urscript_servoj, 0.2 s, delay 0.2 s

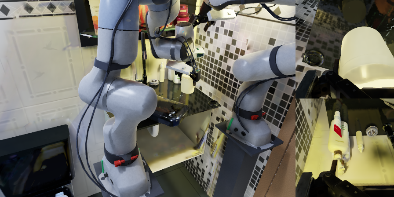R joints 4 -61 7 -158 1 127 10, 356 -248 584, 49 -1 -87, 2 100 0, 88. L joints -50 10 -7 -134 -3 163 11, 316 -194 322, 13 -27 -95, 90 43 0, 79. Camera -545 455 836, 78 -37 -51, -42 -91 0
servoj([0.0667, -1.0686, 0.1248, -2.7639, 0.0256, 2.2134, 0.1669]) # right
rq_move(0) # right
servoj([-0.8810, 0.1786, -0.1197, -2.3454, -0.0585, 2.8364, 0.1877]) # left
rq_move(26) # left

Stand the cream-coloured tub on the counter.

servoj([-0.8999, 0.3813, -0.1075, -2.3070, -0.0330, 3.0026, 0.1705]) # left
rq_move(145) # left
